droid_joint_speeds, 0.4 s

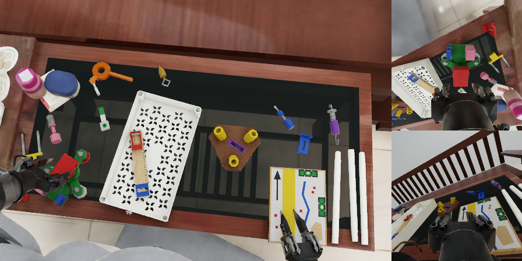R joints -54 34 -53 82 71 47 -10, 321 -167 88, 74 62 -28, 49 -77 -41, 38. L joints 115 8 3 -117 101 27 23, 179 400 120, 50 -6 -87, 10 99 -1, 60. Camera 120 -5 1193, 26 12 -96, 43 -90 0

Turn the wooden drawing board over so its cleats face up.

[-0.69, 0.26, 0.71, -0.45, 1.55, -0.32, -1.62, 0.56, 0.00, 0.00, 0.00, 0.00, 0.00, 0.00, 0.00, 0.31]
